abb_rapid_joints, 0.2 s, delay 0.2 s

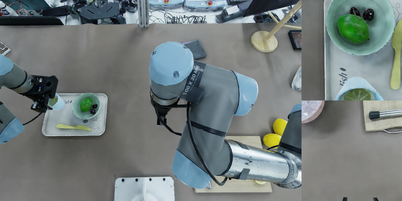R joints 29 -43 116 -122 110 164, 357 -72 265, 0 0 -100, -99 10 0, 40. L joints -48 -99 -106 -100 -122 -321, 460 411 113, 0 0 -100, -100 1 0, 76. Camera 198 -31 823, 34 -1 -94, -2 -100 0
T_ROB_R: MoveAbsJ [29.5,-43.3,115.8,-122.2,109.8,164.4], vmax, fine, tool0;
T_ROB_R: g_MoveTo 40.4;
T_ROB_L: MoveAbsJ [-47.9,-99.3,-105.6,-100.1,-121.9,-321.5], vmax, fine, tool0;
T_ROB_L: g_MoveTo 76.4;

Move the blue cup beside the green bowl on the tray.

T_ROB_R: g_MoveTo 40.1;
T_ROB_L: MoveAbsJ [-46.9,-99.6,-103.1,-103.0,-121.3,-322.5], vmax, fine, tool0;
T_ROB_L: g_MoveTo 35.6;
